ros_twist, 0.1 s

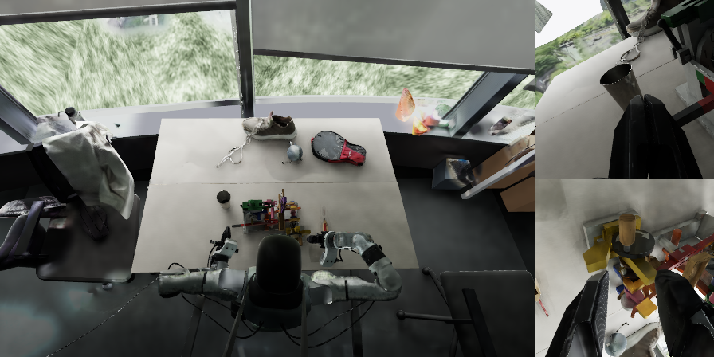R 192 -137 136, 19 51 -84, -10 86 50, 32. L 211 189 119, 100 -4 -9, -8 -89 -45, 0. Camera -92 37 1154, 46 1 -89, 7 -100 2

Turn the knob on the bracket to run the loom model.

finished: true
